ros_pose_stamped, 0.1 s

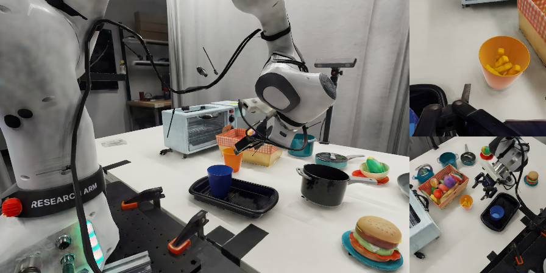R 539 41 101, 11 75 -65, 99 -15 -1, 88. Camera -58 -401 351, 66 71 -26, 73 -69 -3
pose: {position: {x: 0.5391, y: 0.0410, z: 0.1009}, orientation: {x: -0.689, y: -0.591, z: -0.316, w: 0.276}}
gripper: {position: 0.0880}

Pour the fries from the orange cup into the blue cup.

pose: {position: {x: 0.5479, y: 0.0462, z: 0.0973}, orientation: {x: -0.692, y: -0.586, z: -0.322, w: 0.274}}
gripper: {position: 0.0877}
